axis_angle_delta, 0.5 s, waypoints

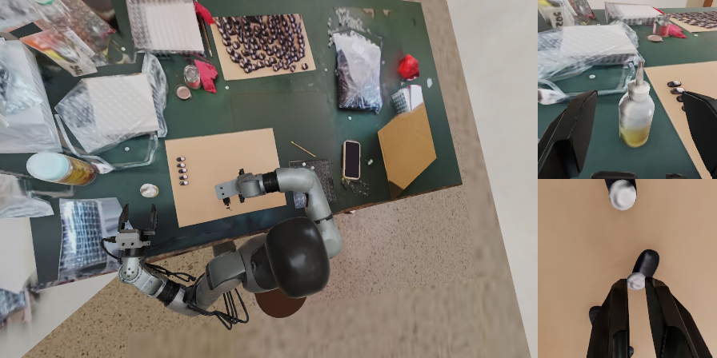R 208 35 21, -2 -1 -100, 100 9 -2, 11. L 191 341 120, 97 -20 -14, -20 -98 2, 61. Camera 176 168 847, 5 -29 -95, -17 -95 28

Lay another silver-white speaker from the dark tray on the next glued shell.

right position: 0.4 0.1 0.1; rotation: 0.02 -0.94 0.34 0.8; gripper: 0.6
left position: 0.0 0.0 0.0; rotation: -0.02 0.77 -0.64 0.4; gripper: 6.2
